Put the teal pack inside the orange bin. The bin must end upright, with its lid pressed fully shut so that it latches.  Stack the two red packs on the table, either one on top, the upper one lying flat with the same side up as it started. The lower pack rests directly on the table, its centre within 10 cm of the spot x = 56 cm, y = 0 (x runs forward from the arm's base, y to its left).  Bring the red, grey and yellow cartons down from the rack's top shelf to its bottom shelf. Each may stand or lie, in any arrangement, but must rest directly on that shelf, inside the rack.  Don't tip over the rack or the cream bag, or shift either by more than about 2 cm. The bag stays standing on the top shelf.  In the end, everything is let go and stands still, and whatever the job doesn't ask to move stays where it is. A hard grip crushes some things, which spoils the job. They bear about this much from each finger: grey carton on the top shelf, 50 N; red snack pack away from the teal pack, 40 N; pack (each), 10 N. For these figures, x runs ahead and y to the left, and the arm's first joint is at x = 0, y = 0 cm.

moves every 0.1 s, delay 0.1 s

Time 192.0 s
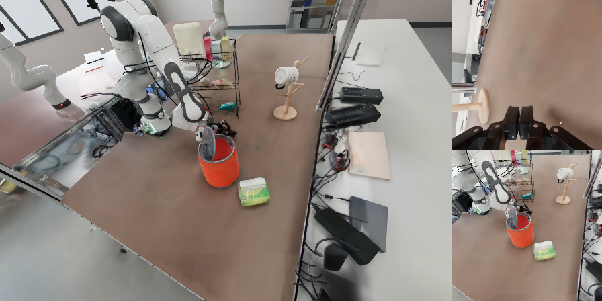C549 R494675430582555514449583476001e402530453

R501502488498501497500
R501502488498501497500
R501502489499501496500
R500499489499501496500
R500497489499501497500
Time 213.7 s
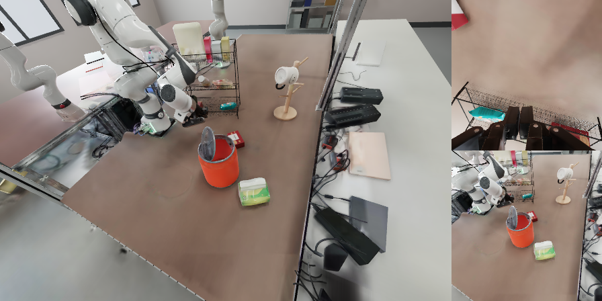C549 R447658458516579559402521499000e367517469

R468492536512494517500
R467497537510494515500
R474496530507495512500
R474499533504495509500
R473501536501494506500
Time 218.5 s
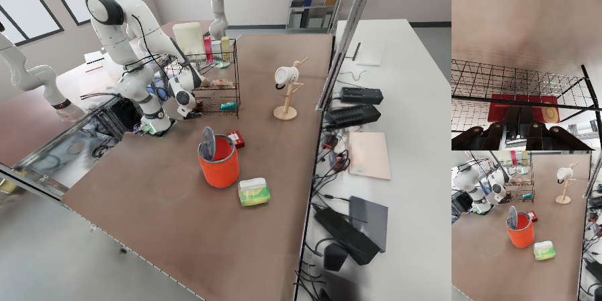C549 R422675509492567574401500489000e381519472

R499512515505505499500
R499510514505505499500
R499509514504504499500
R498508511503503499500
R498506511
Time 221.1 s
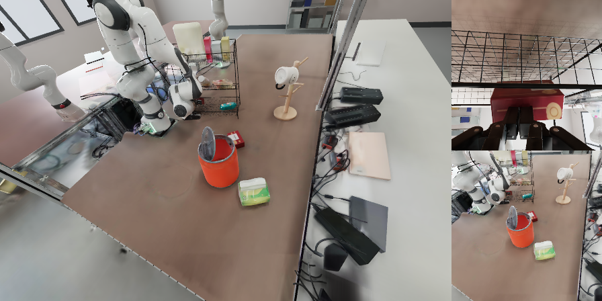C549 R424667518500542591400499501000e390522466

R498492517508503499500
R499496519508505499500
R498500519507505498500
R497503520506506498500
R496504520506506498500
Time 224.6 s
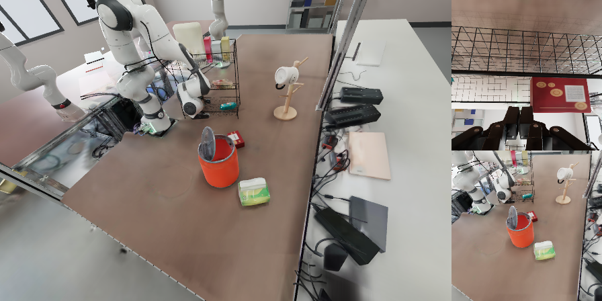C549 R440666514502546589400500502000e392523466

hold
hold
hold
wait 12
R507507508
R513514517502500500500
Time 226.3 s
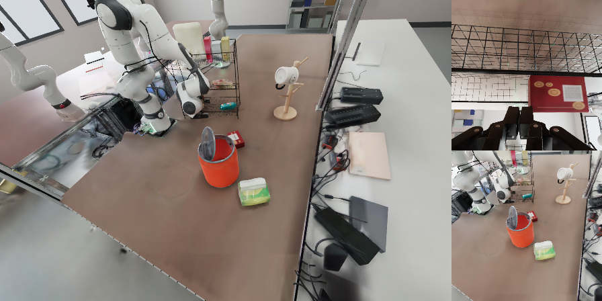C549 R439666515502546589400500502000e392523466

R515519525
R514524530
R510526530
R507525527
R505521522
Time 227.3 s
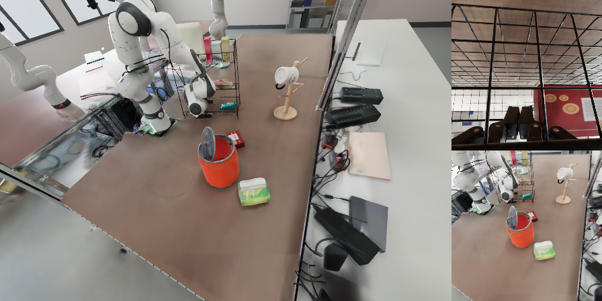C549 R442674527500544590400498501000e404529467

R491505503
R489505503
R488505503
R490504502
R493504502
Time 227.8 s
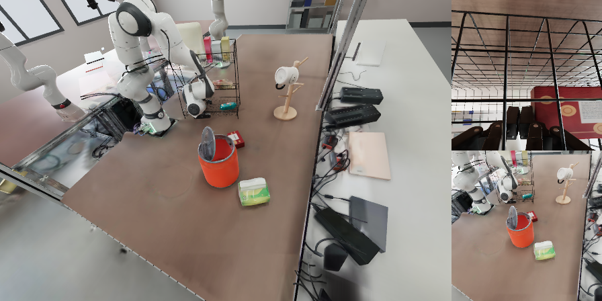C549 R439675527501544590400498501000e404529467

R495503502
R496503502
R496503502
R496503502
R496503502
R496502501
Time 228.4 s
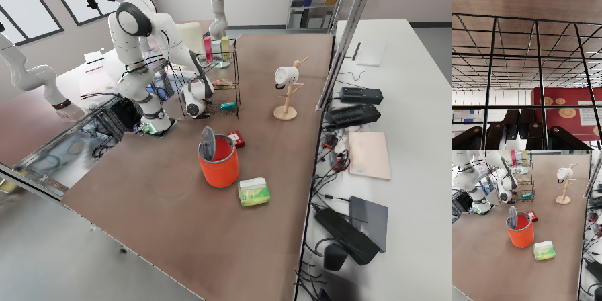C549 R439675528502544590400500502000e404529467

R496501501
R496501500
R496501500
R496500499
R496500499
R498500495499498500500
R499500490499497500500
R498500484498495500500
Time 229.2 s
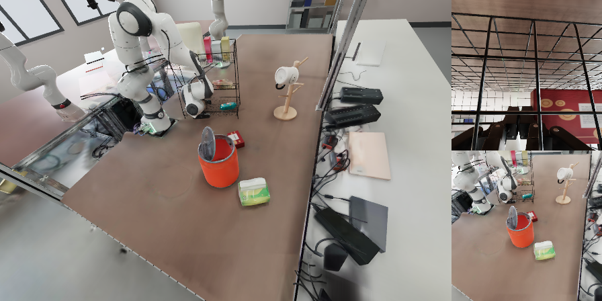C549 R439676528502545590400501502000e404529468

R498499480497494501500
R497499477496493501500
R495498476495493502500
R493497475495493502500
R491496474494492502500
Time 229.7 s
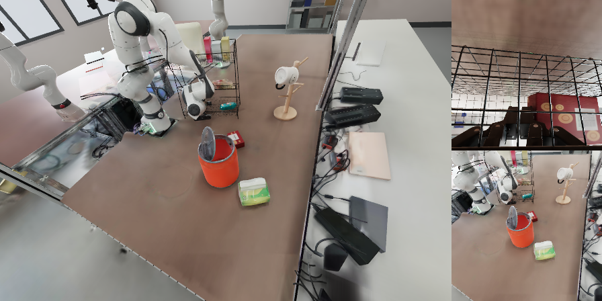C549 R438677522497548588400502496000e404529467

R489495475494492502500
R487495476493492502500
R484494479493493502500
R482494481493493502500
R479493483493493502500
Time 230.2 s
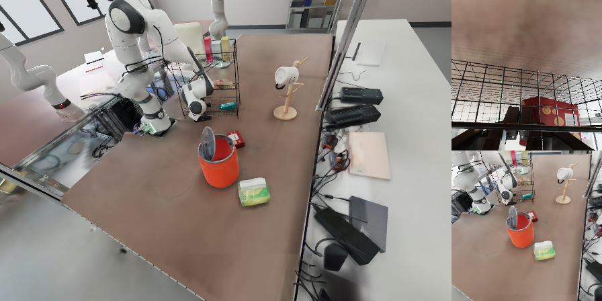C549 R436677514490555583401503486000e400527467

R476492485493493502500
R484488483498489503500
R492483481503485504500
R495482484506488505540
R499482487507493505540
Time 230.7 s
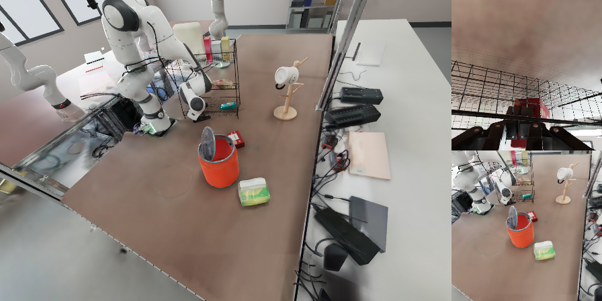C549 R428676509478559577404503471001e396525467

R499485489507496505540
R498487490507497506540
R498487490507498505540
R498487489507498505540
R501490490506499504536
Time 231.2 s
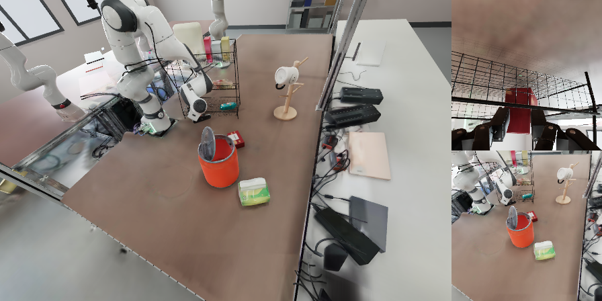C549 R425672507471554579406501465031e396525465

R505492491505499503529
R507493492504499502523
R508494492503499502516
R508494493503500502510
R508494493503500502500
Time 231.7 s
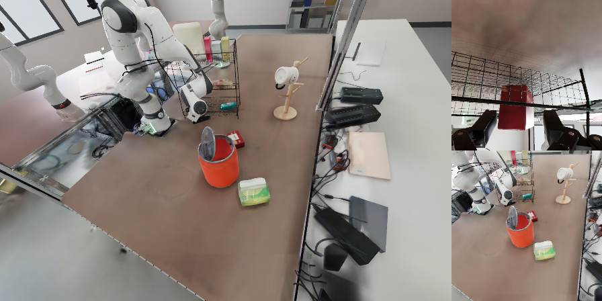C549 R423671506469551580407501464062e397525464

R507495493
R505497495
R502499498
hold
hold
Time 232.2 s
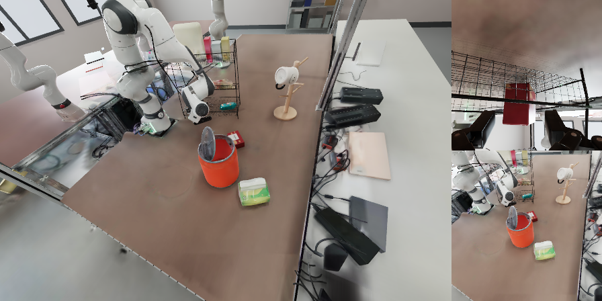C549 R425670504469549582407501464064e398526463

hold
hold
hold
R500502507499498499500
R501504513499496499500
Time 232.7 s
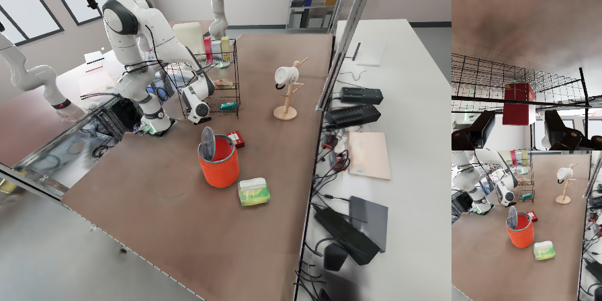C549 R425670504469548582407500464064e399527463

R502507518499494499500
R503510520499493499500
R501511522499495500500
R499512521
R498512519
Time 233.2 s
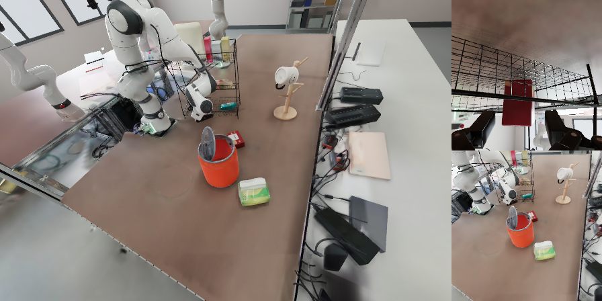C549 R424670510462548579410500457064e401527465

R500511513
R500510511499503498500
R500509510499503498500
R499509511498503498500
R497509512498502497500
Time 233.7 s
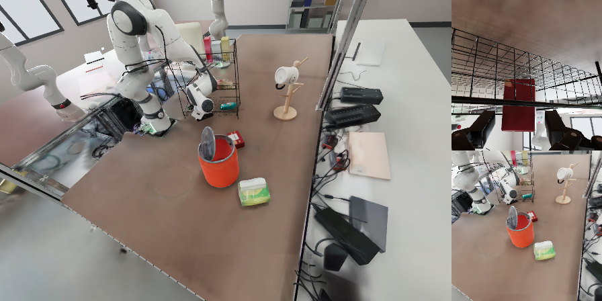C549 R423672514460547579410499456064e403528466

R496509512498502497500
R496508512498502497500
R498507508499502497500
R499507505499502497500
R500507503499502497500
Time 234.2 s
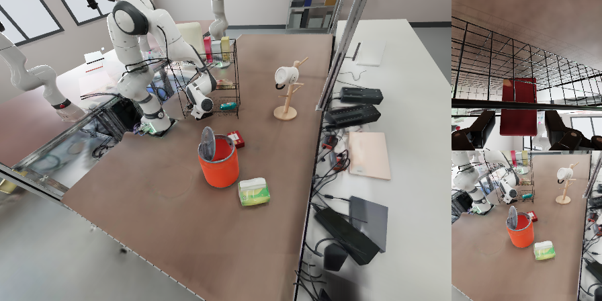C549 R422672518460547579410498456064e403528467

R501507503498502497500
R501507503498502497460
R501507503499502497460
R499505502499502497460
R499503501500501498460
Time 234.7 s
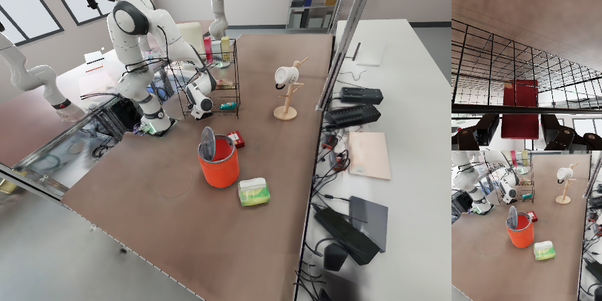C549 R422673518462548579410498457054e403528467

R499501500500500498460
R500501500500500498460
R500501500500500498460
R500501500499500499460
hold
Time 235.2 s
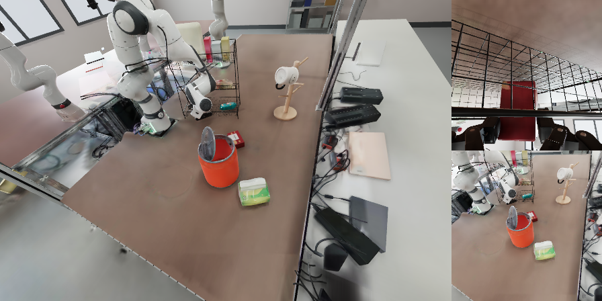C549 R422674518462548579410499457044e402528467

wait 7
R506489489500501499490
R511477478
R517460464500504499490
R521444454501507500490
R522446449502509502490
R520454449502509502490
R517465451501509503490
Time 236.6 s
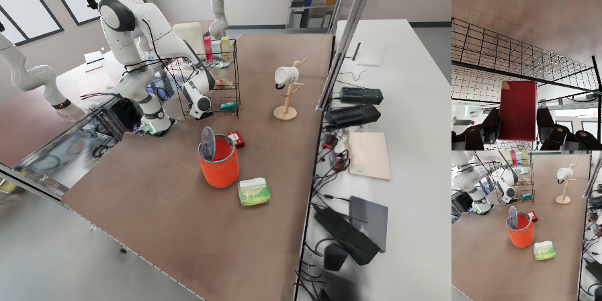C549 R429664507470549582407503464044e394524465

R509476465501506504490
R508480465501505503490
R508481462502505501490
R510481455502507500490
R507482462502505500490
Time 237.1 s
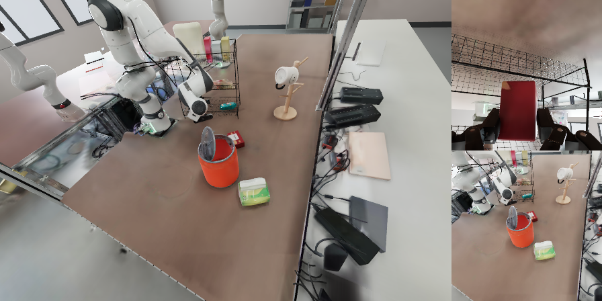C549 R435659495479550584404504473044e390523462

R507482460503505499490
R506483458503505497490
R508483453503505495490
R504485461503503497490
R506486460502504495490
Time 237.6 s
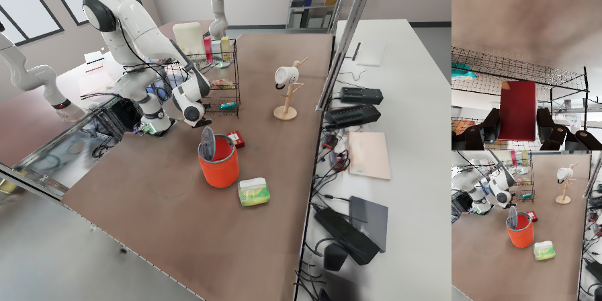C549 R440656479492550586402510485044e388523458

R508488458501505494490
R510488456500506492490
R514490455497509489490
R518491458494511486490
R521494464491512484490
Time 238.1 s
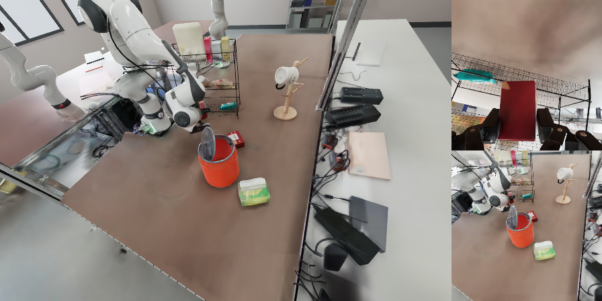C549 R445654465505553585402520494044e385523456

R522494471489513483490
R520494476487513482490
R518493479487513482490
R516493479486513481490
R516493479486513481490
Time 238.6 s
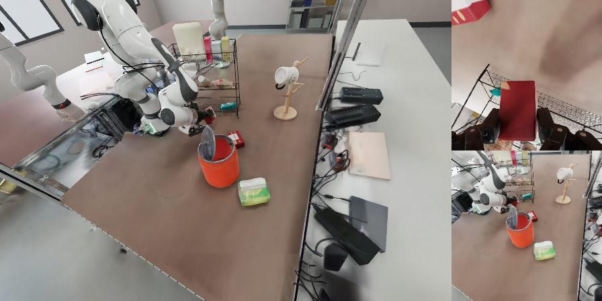C549 R455656454531561573409541505044e379521458

R516494479486513481490
R517494480486513482490
R519495481486512482490
R520495481486512482490
R521495481485512482490
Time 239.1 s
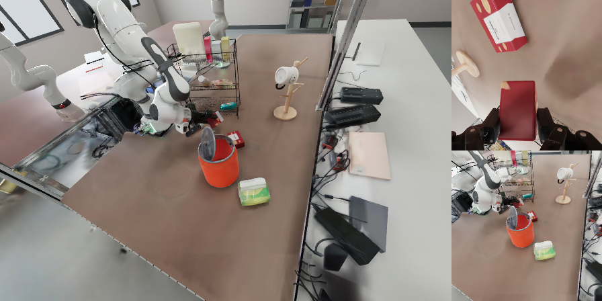C549 R462656446555563555421560510044e374519462

R521496480485512482490
R521495479485511482490
R521496478485511482490
R522497477485511482490
R523500476485511483490
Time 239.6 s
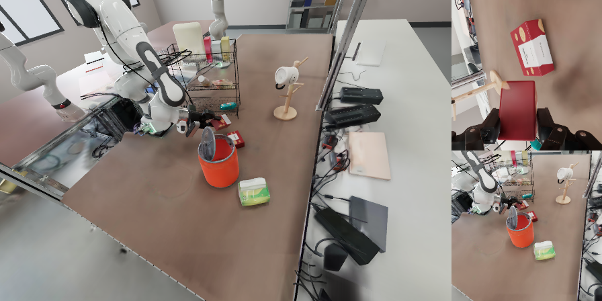C549 R471656438578554530441580510043e374519463

R525501476485511483490
R527501477485511482490
R520501483489507486490
R519501483490506487490
R519500483490506487490
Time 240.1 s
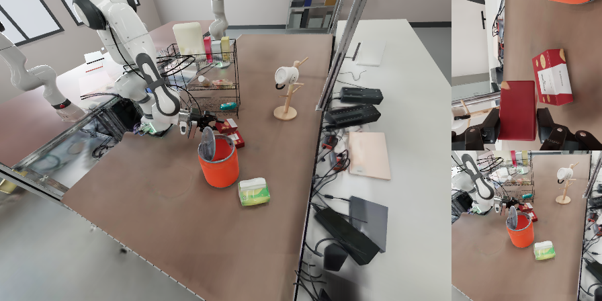C549 R477657432590542509458591502043e381520460

R520498482490507487490
R515498486493504491490
R514498488494503492490
R515496489494503492490
R516495487494504491490
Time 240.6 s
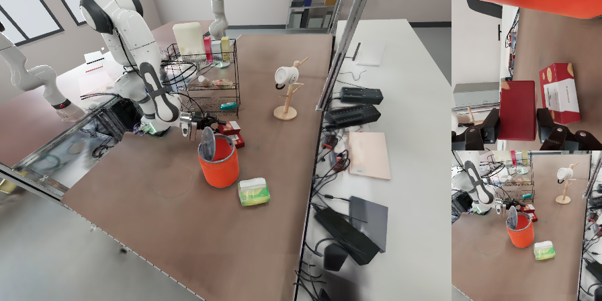C549 R480658428594534499466594497043e387523457

R516496488494504491490
R516497489494504491490
R515498489494503492490
R513498491495502493490
R512497492497500495490
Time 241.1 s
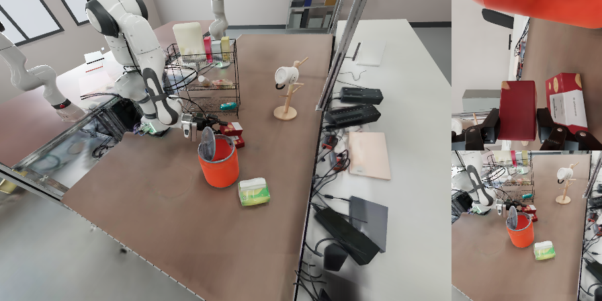C549 R483658425596526491474596493043e392525454

R511496493498500496490
R510494494498500496490
R509493494498500496490
R509493495498499496490
R507496496499499497490
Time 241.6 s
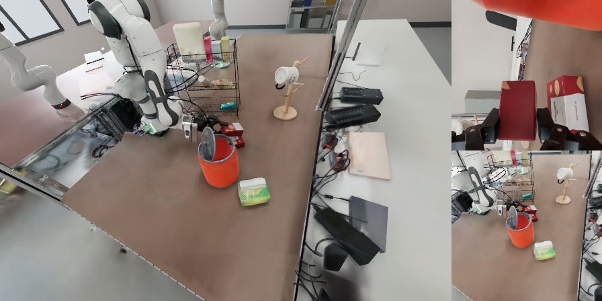C549 R484658424597523491476597492043e394526453

R505498496
R502500498
hold
hold
R498499500
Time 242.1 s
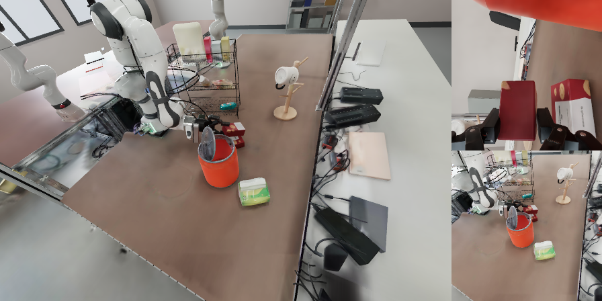C549 R486657424597521491478597491043e395527453

R498498500
R498498500
R498498500
R499498500
hold
hold
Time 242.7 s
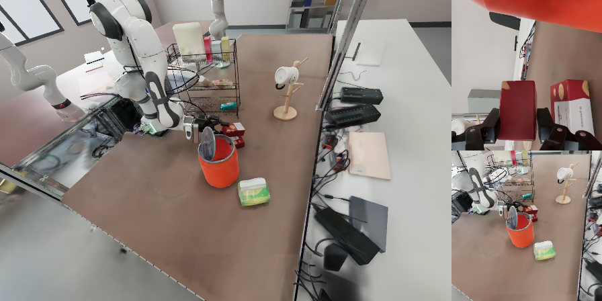C549 R486658423597521491478597491043e396528452

hold
R506508504500501500490
R511519507
R516528510
R519537511500502502490
R517538508
R513534505
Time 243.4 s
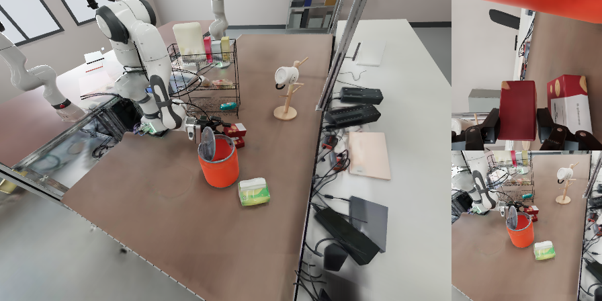C549 R488662426597521491478597491043e400530451

R509525502
R506517500e514512492
R505511499e508508494
R504508499
R502507498499502501514
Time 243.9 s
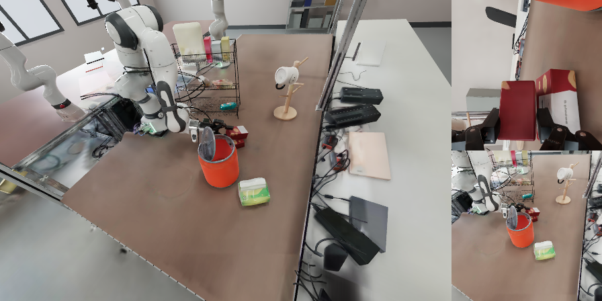C549 R490668427597522492478597491043e406535448

R502507499499502501513
R502507499500502501513
R500508499500501502508
R498511499
R497512499
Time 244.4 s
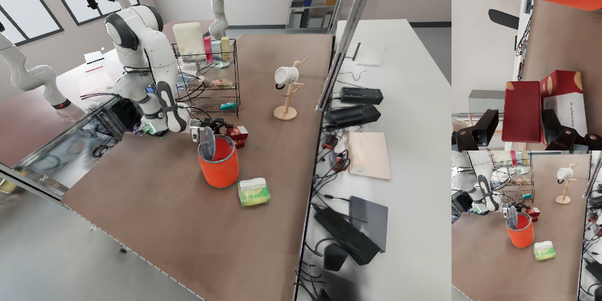C549 R492666427598520490479597491056e406535448

R497511499
R497511499
R497511499
R497511499
R497511499
R497511499
R490511500
R484511501
R475512502
R466513503
R459514504
R454515506501500503500
R461491507501499504500
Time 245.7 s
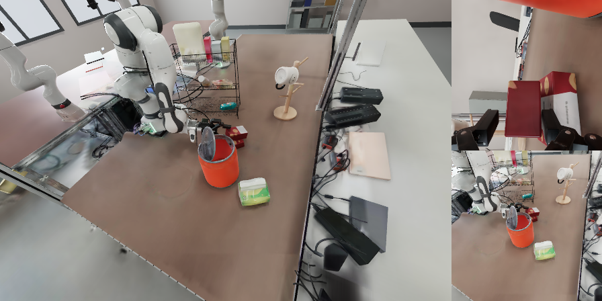C549 R487667426598519489480598490056e404534447

R470468508501499504500e449465523
R483445515504497506460
R492426521506496508460
R494433521506496505460
R493448529509495508460
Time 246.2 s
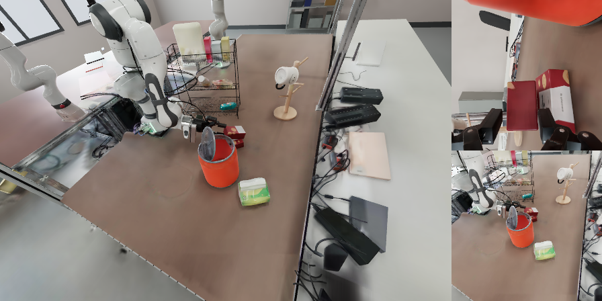C549 R481661427595528490471595493043e393527453

R490469537513495512460
R491486544517494517467
R493491547518493518474
R496493545518493519481
R497494541518494519487
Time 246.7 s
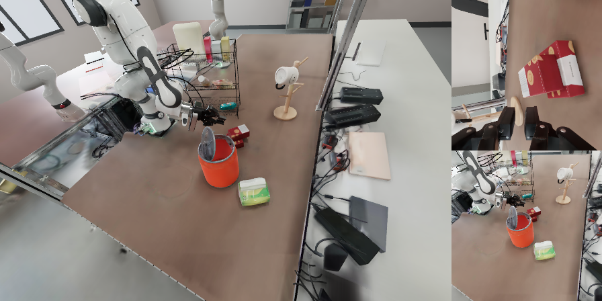C549 R480653439589546502454589505009e375518467

R498495539517495520494
R498496538517495520500
R498496537517496521500
R498496537517496521500
R498497536516497521500
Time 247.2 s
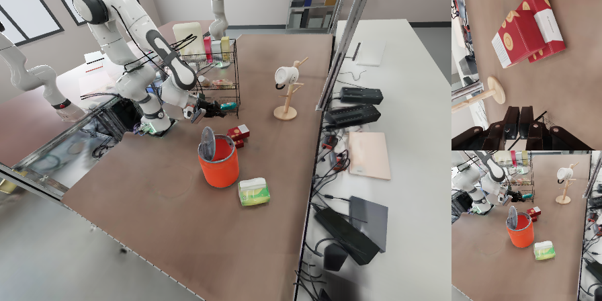C549 R479655454574564522432572517000e371518472

R498497536516497521500
R498498535515497521500
R498499535515497521500
R499500537516497521500
R499501538517497522500
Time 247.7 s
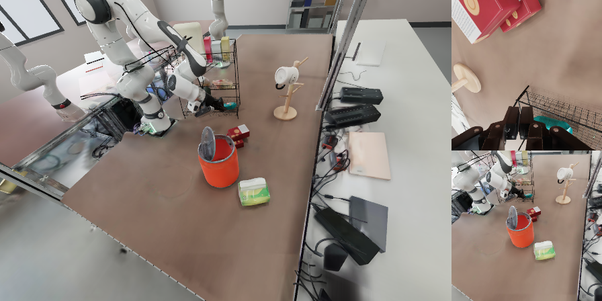C549 R479655467553575539415548523000e372518472

R500502527513498516500
R500503525512498516500
R500503524512498515500
R500502523511498515500
R500501516508499511500
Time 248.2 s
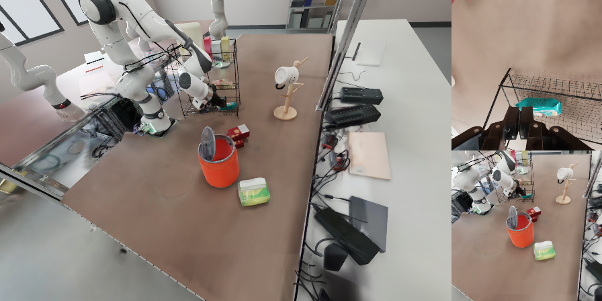C549 R479656478537576553407527525000e376518471

R500500513507499510500
R499499513507499510500
R499498513507499510500
R499498511507499509500
R499498510506499509500
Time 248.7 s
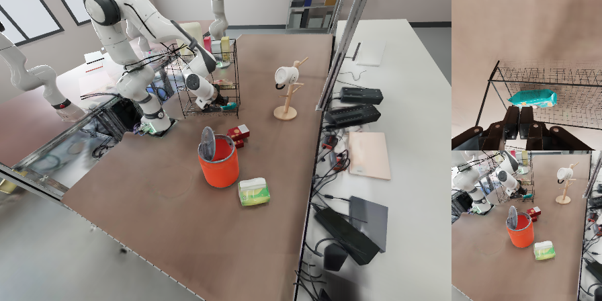C549 R479657483529575559405517525000e381519470

R498498510506499509500
R498498508505499508500
R498498505504499507500
R498497503503499505500
R497497501502500504500
